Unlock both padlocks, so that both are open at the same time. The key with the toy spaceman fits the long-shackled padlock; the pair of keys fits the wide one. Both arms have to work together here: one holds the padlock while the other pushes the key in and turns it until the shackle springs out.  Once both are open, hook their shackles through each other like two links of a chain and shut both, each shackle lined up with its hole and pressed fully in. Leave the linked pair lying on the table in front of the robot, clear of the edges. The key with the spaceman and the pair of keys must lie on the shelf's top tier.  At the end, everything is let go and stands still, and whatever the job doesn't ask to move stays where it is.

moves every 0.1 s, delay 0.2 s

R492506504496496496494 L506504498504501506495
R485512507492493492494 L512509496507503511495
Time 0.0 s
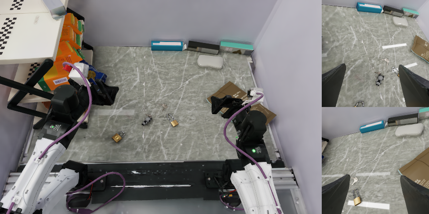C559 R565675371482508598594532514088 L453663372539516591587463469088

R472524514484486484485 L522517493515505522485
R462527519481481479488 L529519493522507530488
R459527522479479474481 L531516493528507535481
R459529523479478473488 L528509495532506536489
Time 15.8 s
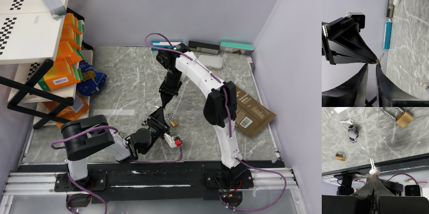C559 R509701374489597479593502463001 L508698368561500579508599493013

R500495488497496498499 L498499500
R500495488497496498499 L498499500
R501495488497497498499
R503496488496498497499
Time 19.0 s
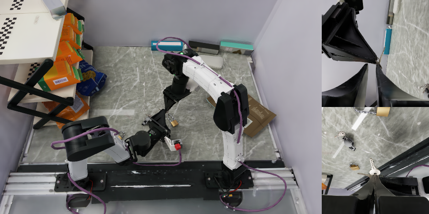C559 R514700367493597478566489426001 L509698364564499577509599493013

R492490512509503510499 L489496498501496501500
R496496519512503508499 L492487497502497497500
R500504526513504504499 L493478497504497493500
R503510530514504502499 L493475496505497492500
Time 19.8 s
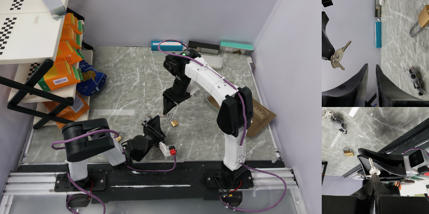C559 R511695361483595473567491427001 L504707361563510577498599488013

R501508531515503501499 L497467503506496489500
R500506529513502501499 L497467503506496489500
R497504524511501501499 L497467503506497489500
R496503517508501501499 L497467503506497489500
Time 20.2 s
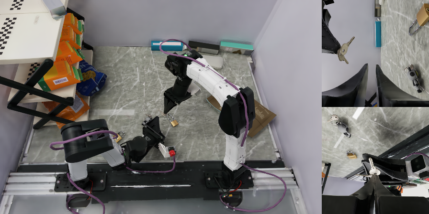C559 R512696365483596479566495425001 L504707360563510577498599489013

R495502511505500501499 L498469502506497489500
R495501506 L499476502505498492500
R496500503 L500486501503499496500
R497500501 L501493501
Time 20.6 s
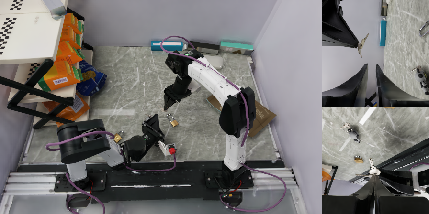C559 R512697369483597485566500424001 L503700361561502579506600492013

R498500500 L502496500
R498500499 L502499500
R498500499 L502501500
L502501500
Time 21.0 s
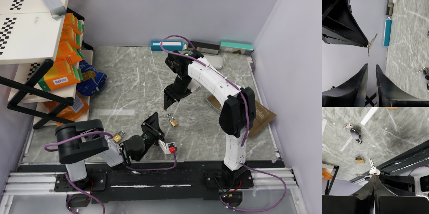C559 R511697369482597486565501424001 L503698361561500579508600494013

L502501500
R500502499
R500503499
R500503499
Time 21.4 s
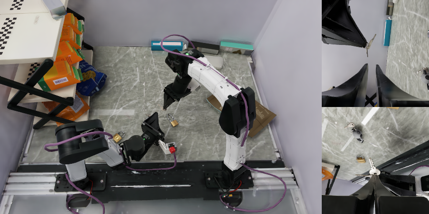C559 R511696370482597487565502424001 L503698361561500579508600494013

R500503499
hold
hold
hold
hold
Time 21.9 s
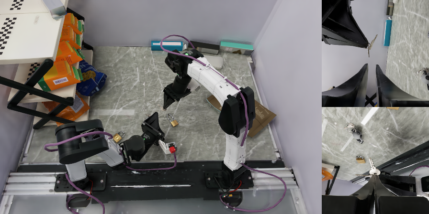C559 R511697370482597486565502424001 L503698361561500579508600494013

hold
L500502500
L502501503501502501500
L504499506502504503500
L506498509504505503500
L507498510505507504500
L507499510504505503500
L508500509503505502500
